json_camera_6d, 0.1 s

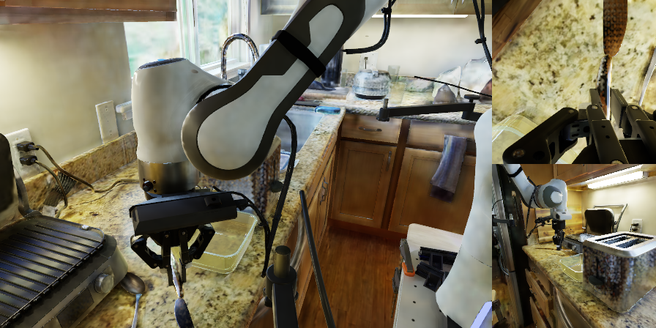R -117 187 559, -2 94 35, -94 11 -33, 18. Camera 482, 0 -91 -41
{"arm": {"position": [-0.117, 0.187, 0.559], "rotation": [0.349, 0.332, -0.876, -0.937, 0.106, -0.333], "gripper": 0.018}}

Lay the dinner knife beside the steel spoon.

{"arm": {"position": [-0.130, 0.216, 0.562], "rotation": [0.317, 0.358, -0.878, -0.948, 0.106, -0.300], "gripper": 0.000}}
